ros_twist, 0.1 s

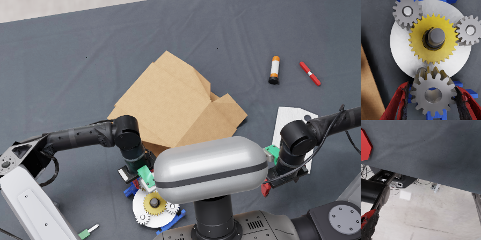R 154 -245 155, -29 5 -96, 21 -97 -11, 98. L 267 122 105, -35 -8 -93, -36 93 6, 42. Camera -26 80 1287, 36 -8 -93, -22 -98 0

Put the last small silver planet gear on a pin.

right_twist: {linear: {x: 0.000, y: 0.000, z: 0.000}, angular: {x: 0.00, y: 0.00, z: 0.00}}
right_gripper: {position: 0.098}
left_twist: {linear: {x: 0.002, y: -0.004, z: -0.018}, angular: {x: 0.00, y: 0.00, z: 0.00}}
left_gripper: {position: 0.000}
